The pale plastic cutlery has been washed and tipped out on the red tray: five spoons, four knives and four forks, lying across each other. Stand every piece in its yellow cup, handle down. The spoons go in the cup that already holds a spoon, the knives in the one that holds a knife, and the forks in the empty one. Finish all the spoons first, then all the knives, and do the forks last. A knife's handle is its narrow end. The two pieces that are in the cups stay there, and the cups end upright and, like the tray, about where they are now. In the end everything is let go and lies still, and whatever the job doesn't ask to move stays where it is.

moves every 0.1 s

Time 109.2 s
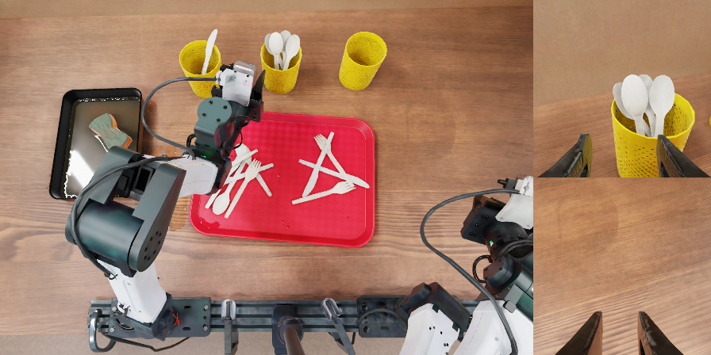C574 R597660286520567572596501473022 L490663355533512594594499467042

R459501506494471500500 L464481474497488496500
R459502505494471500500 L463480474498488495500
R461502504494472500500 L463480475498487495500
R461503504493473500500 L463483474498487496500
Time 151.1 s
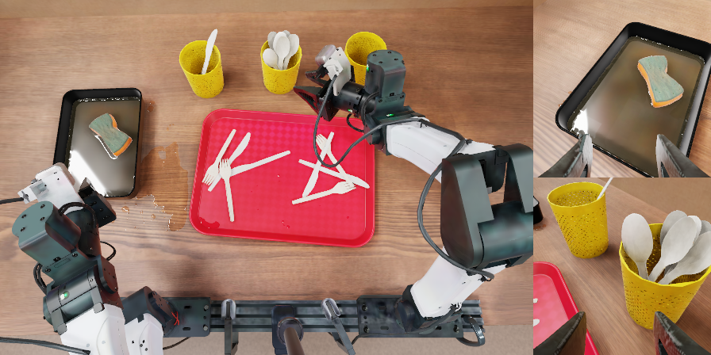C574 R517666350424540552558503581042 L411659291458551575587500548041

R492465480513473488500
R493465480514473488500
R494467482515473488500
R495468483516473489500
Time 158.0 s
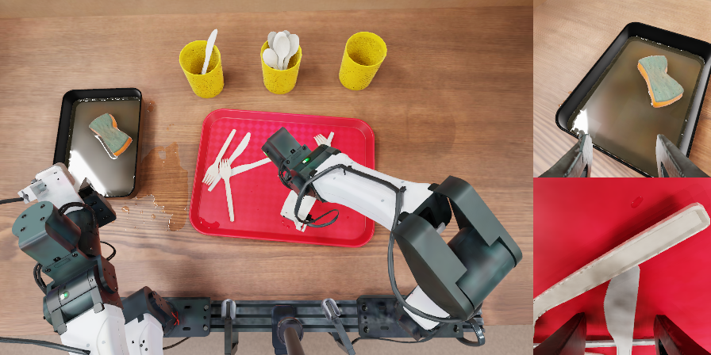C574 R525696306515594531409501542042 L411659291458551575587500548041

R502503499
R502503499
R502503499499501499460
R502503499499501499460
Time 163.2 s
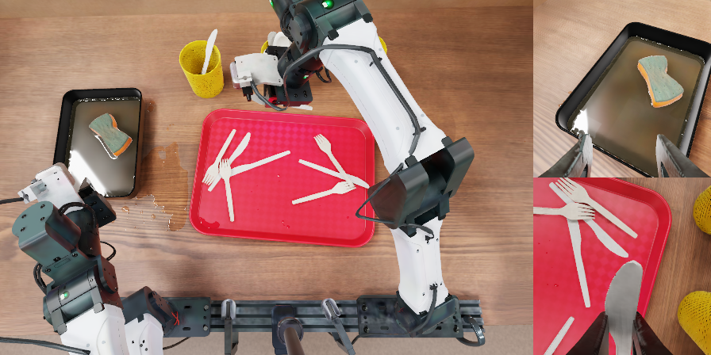C574 R499651333458591501484492598015 L411659291458551575587500548041

R473478520494521521490
R473478521495521521490
R474477520495521520490
R476476517495521520490
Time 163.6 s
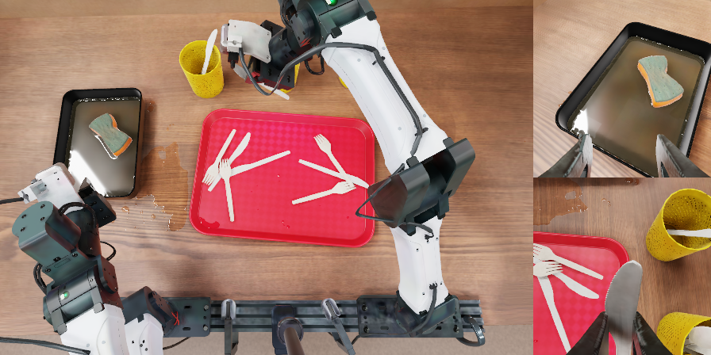C574 R490644342442580514507488599015 L411659291458551575587500548041

R477474515496520519490
R479471512496520519490
R479464511499520519490
R478461509500520519490
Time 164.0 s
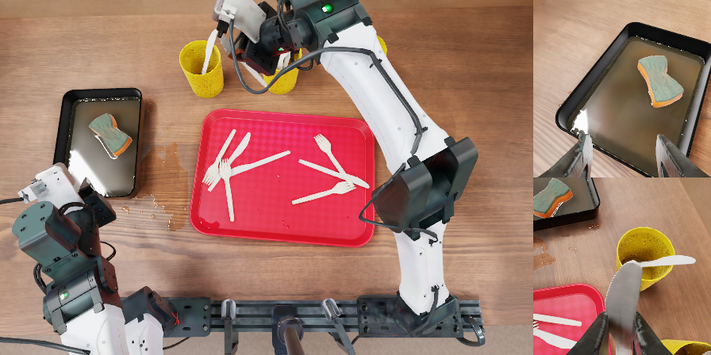C574 R482638351432567529530490595015 L411659291458551575587500548041

R478466508501520518490
R481472511501521517490
R483480513501522516490
R484483515502522515490
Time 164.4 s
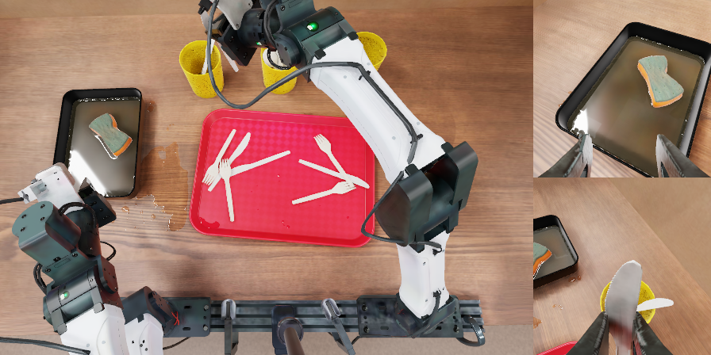C574 R474631357428551546549492587015 L411659291458551575587500548041

R485486516504523515490
R486487517505523515490
R487491517505523513490
R488494519506522512490
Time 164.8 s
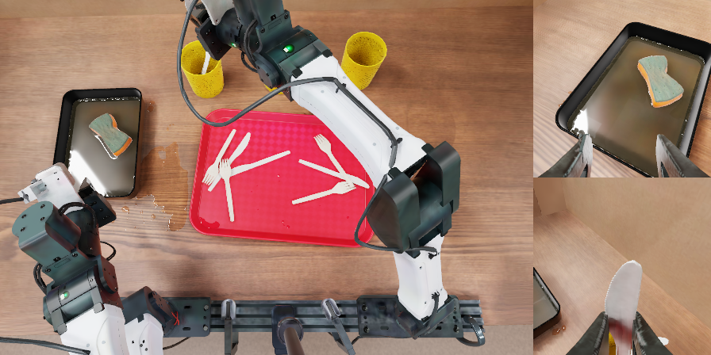C574 R467626363431533564566494575015 L411659291458551575587500548041

R488506520504519509490
R488524522500515505490
R490540520497511500490
R493536516497507499490
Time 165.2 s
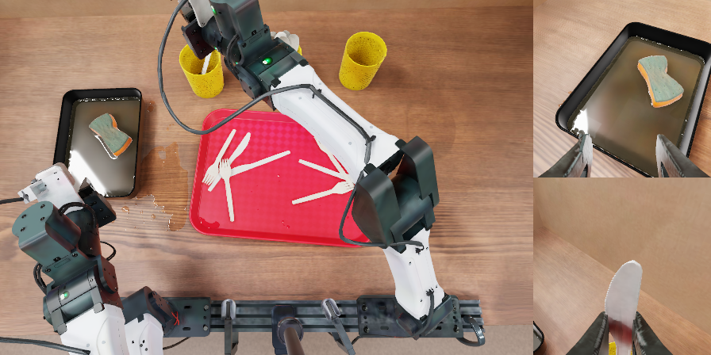C574 R463632368438530573575496566015 L411659291458551575587500548041

R496526509499505499490
R497520504500503500490
R498526501499502499490
R499540499497502497490
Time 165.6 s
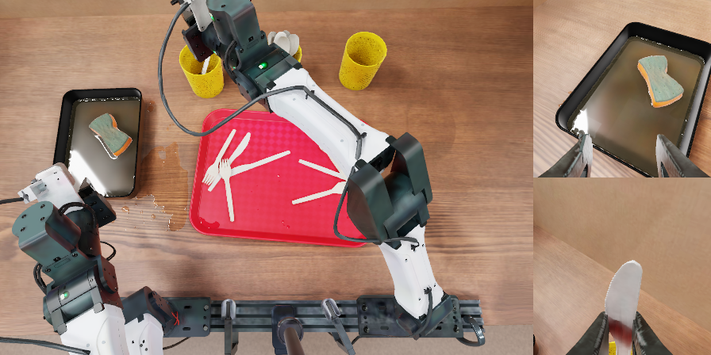C574 R462635369440529574577496564015 L411659291458551575587500548041

R500549498495501496490
R500550498495501495490
R499551498495501495490
R499549498495501495490
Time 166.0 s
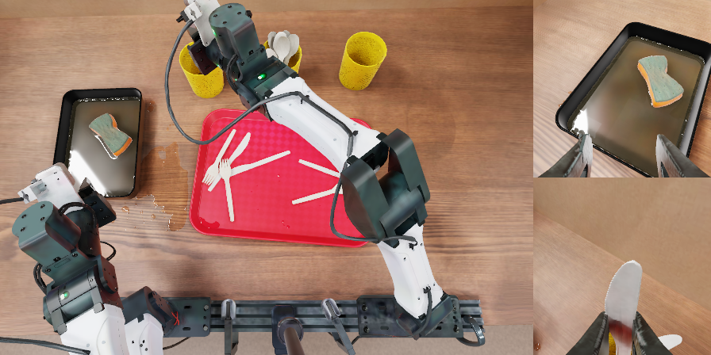C574 R463647369441534573577497564014 L411659291458551575587500548041

R499539498496501496490
R500535498496501497490
R500532498497501497490
R500533497497501497490
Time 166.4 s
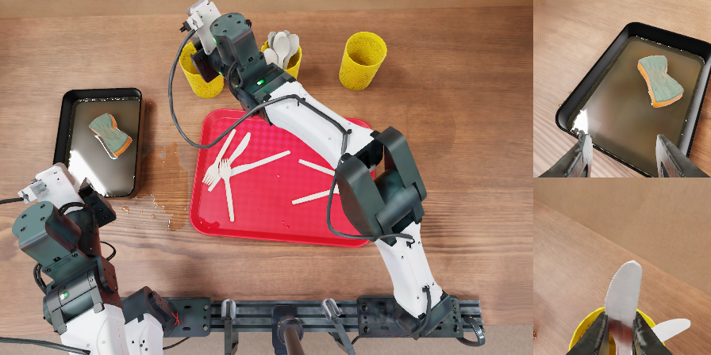C574 R463653368442537572577497564014 L411659291458551575587500548041

R499530497497501497490
R499529498497501497490
R499526498498501498490
R500527498498501498490
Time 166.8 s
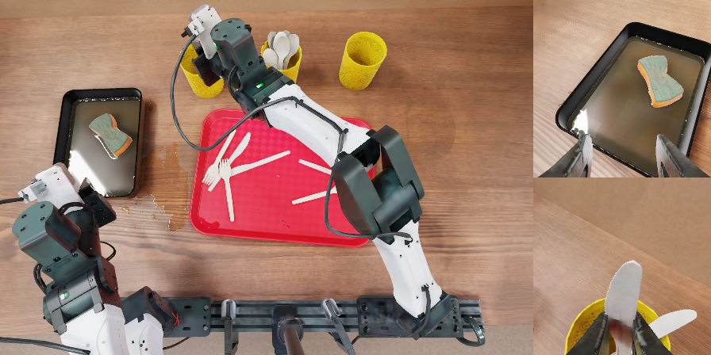C574 R463656368442538572577497564014 L411659291458551575587500548041

R500527497497501497490
R500528497497501497490
R500527497497501497490
R500526497497501497490
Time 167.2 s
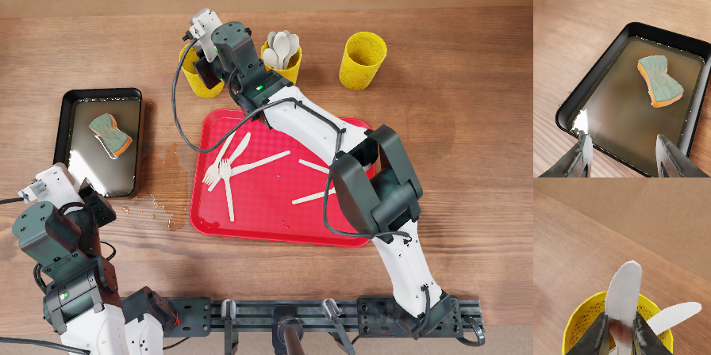C574 R463659368442540571577497564014 L411659291458551575587500548041

R500524498498501498490
R500521497
R500520497
R500519498498501498514
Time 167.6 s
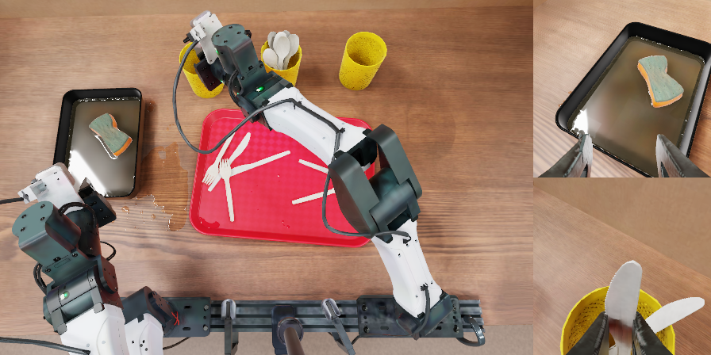C574 R464660368442540571577497564015 L411659291458551575587500548041

R499518498498501498513
R499516498498501498510
R500511498
R500504499
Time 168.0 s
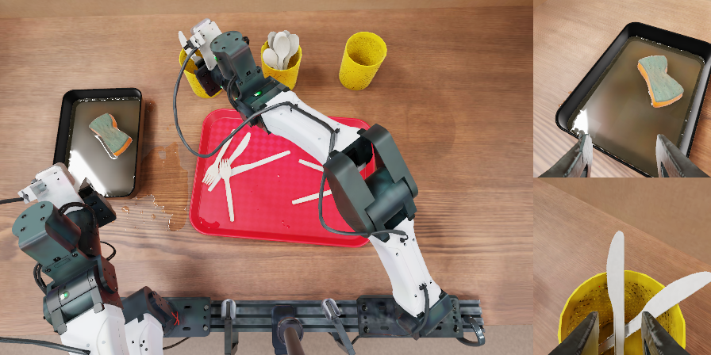C574 R463665367444543571577497563027 L411659291458551575587500548041

hold
R500498501
R500498501
R500498500
R500498500
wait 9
R502495498
R504491495
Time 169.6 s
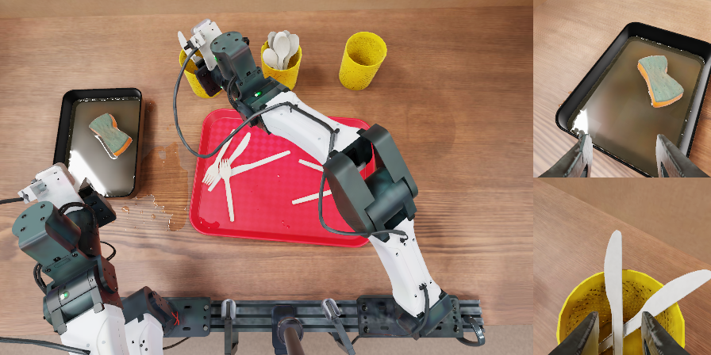C574 R464666367444543571577497563027 L411659291458551575587500548041

R508485491
R511474487
R512459484502498502500
R514452481502497502500
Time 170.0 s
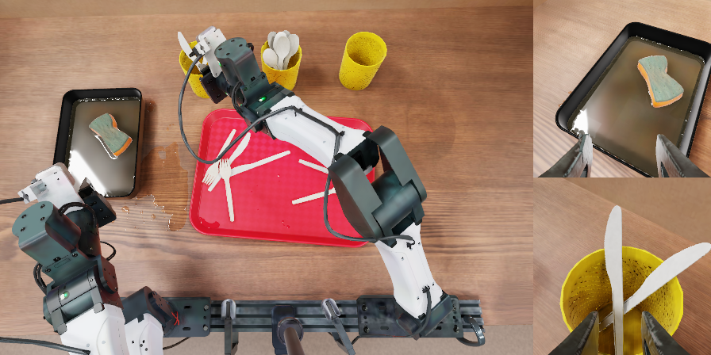C574 R467666363445546570577497563027 L411659291458551575587500548041

R514457477500493499509
R513466474498490497509
R511476471496485494500
R512484470494482492500
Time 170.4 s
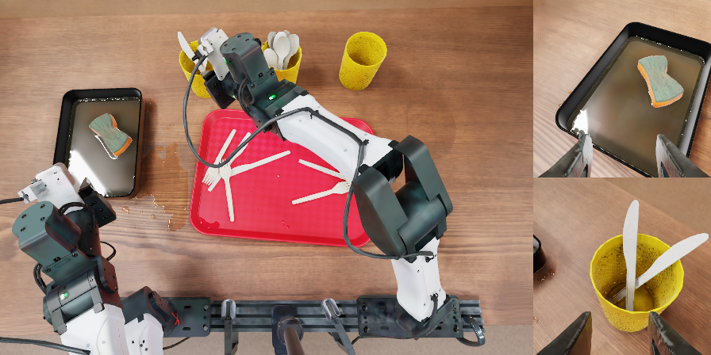C574 R470662354443555561572497570035 L411659291458551575587500548041

R513486470494479490500
R512484470495478491500
R510479471497477492500
R507473473499477493500
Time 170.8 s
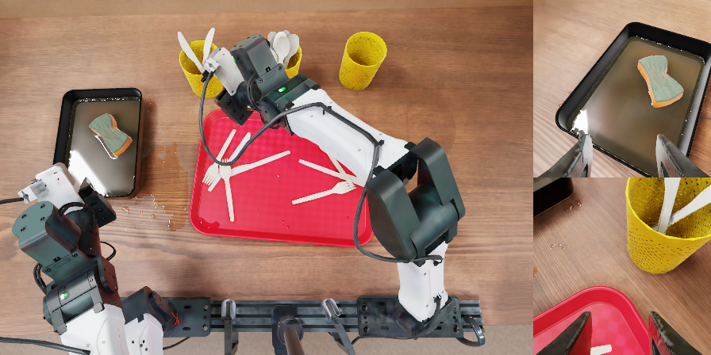C574 R476669343444573539557500582035 L411659291458551575587500548041

R506467475501476493500
R506466476502476494500
R506467476502476494500
R507471476502477493500
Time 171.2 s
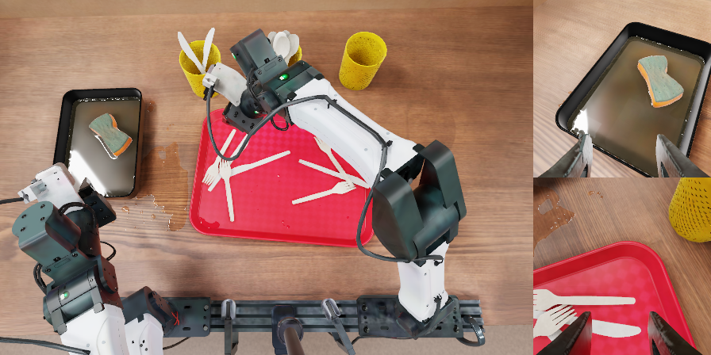C574 R480669333449584519539502592035 L411659291458551575587500548041

R507474477503477492500
R506479477503476492500
R506484476503476491500
R505489475503476490500
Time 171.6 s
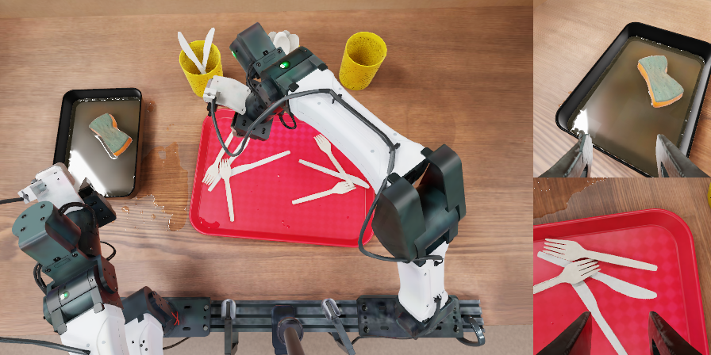C574 R485666324459591506520502598035 L411659291458551575587500548041

R504494475503476488500
R505498478503477487500
R505502485504477486500
R505505489504478485500
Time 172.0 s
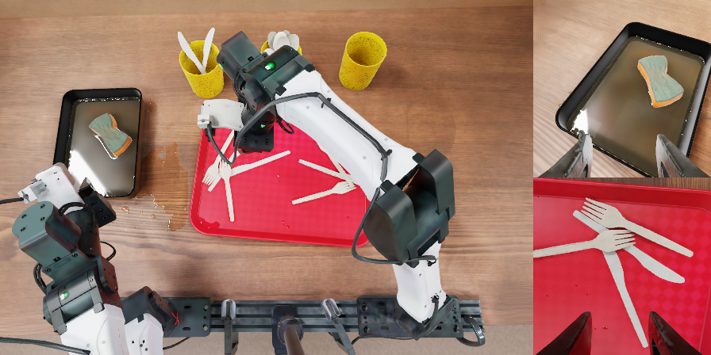C574 R487666316471596498501503600035 L411659291458551575587500548041

R503506496504478484500
R502505500505478484500
R501507504506479485500
R501508504506479486500
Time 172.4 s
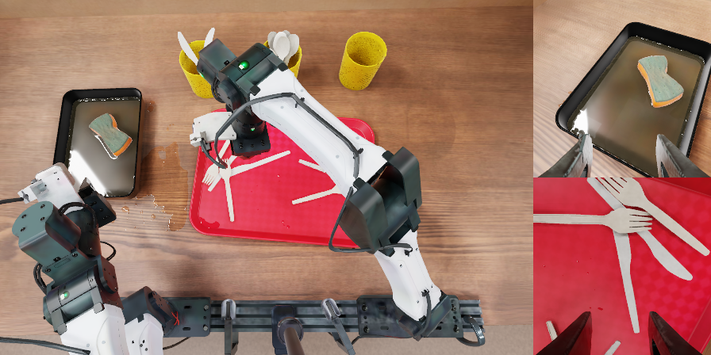C574 R488669314490599495479503598035 L411659291458551575587500548041

R502510505505483488500
R503511505504487491500
R504510504503490494500
R503505502502493496500
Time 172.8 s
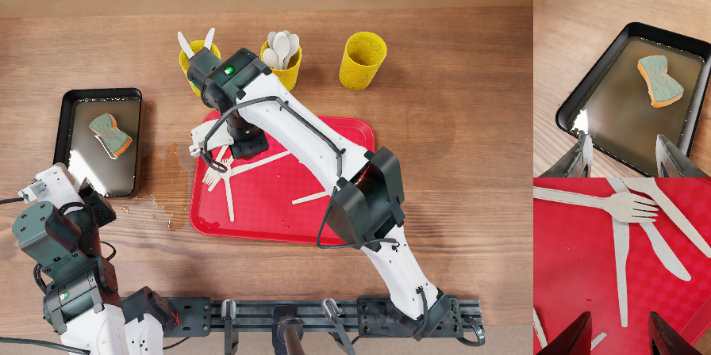C574 R489672315500600498468501595035 L411659291458551575587500548041

R503506500501495497500
R502509499500496498500
R503511498499496498500
R503510497499496498500
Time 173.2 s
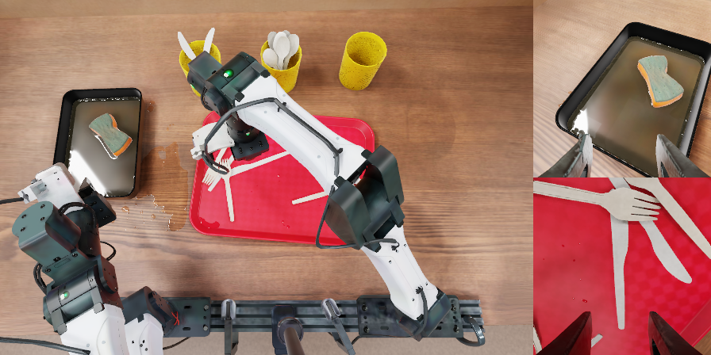C574 R489675315501600499466501594035 L411659291458551575587500548041

R503507497499497499500
R503504497499497499500
R502500497
R501497498
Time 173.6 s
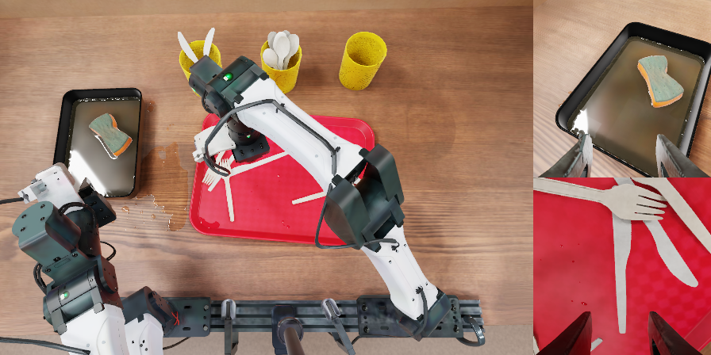C574 R489677315502600499466502594035 L411659291458551575587500548041

R501497499
R501497499
R501497499
R501497499
R500497499
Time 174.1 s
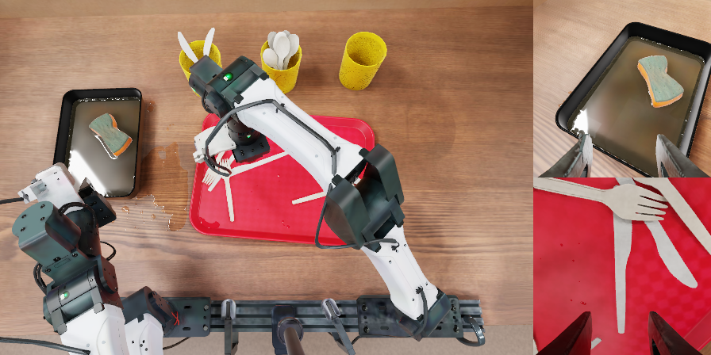C574 R489677315502600499464502593035 L411659291458551575587500548041

R500497500
R500497500
R500497500
R500498500
R500498500
R502505500
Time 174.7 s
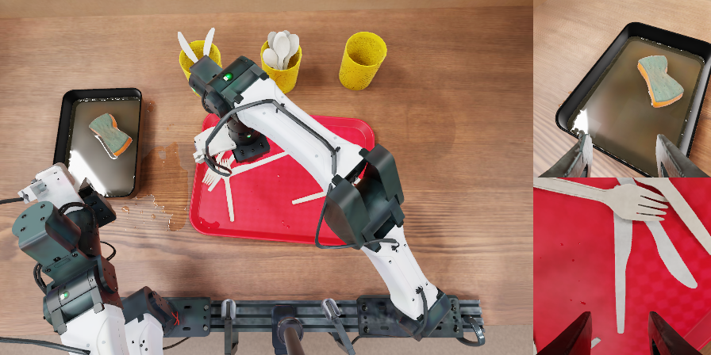C574 R489677315502600499464502593035 L411659291458551575587500548041

R504513500
R507522499
R509525500
R508523500
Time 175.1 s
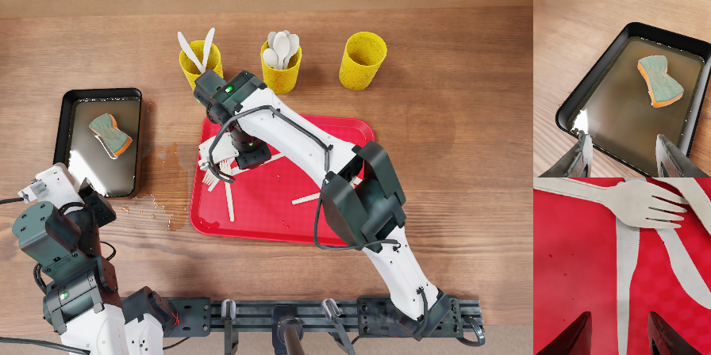C574 R490687314503600498463503593035 L411659291458551575587500548041

R508521500
R507516501
R507513502
R505509503
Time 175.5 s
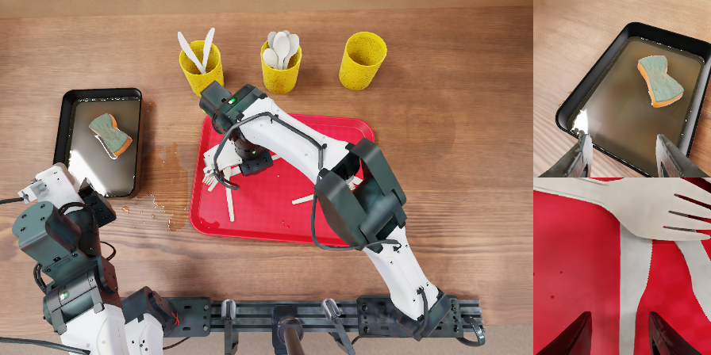C574 R491694314503600498462503593035 L411659291458551575587500548041

R506508502
R505506502
R505505501
R505503502
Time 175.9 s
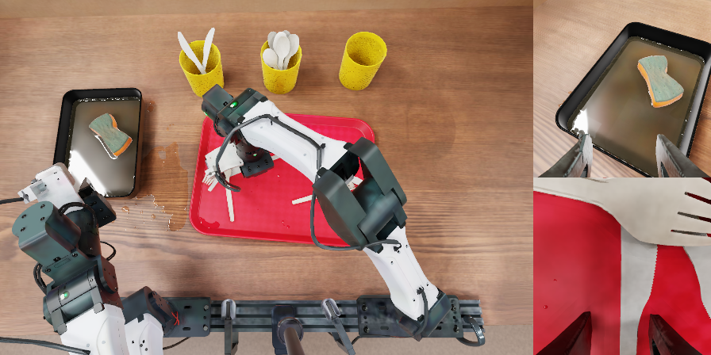C574 R491696314503600498462503593035 L411659291458551575587500548041

R505503502
R505503502
R505503502
R505503502
R505503502
R505503502
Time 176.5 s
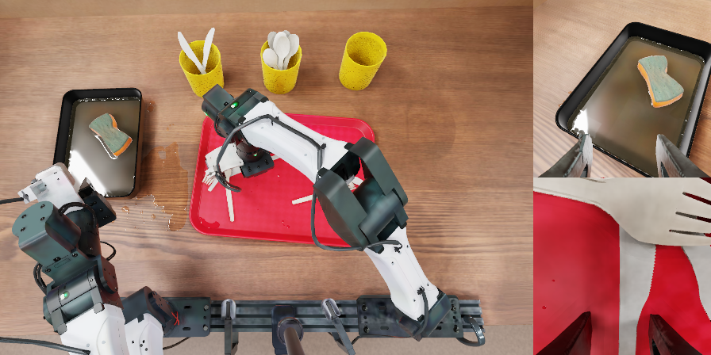C574 R491697314502600499462502593035 L411659291458551575587500548041

R505503501
R505503500
R504503500
R503503499500501499465
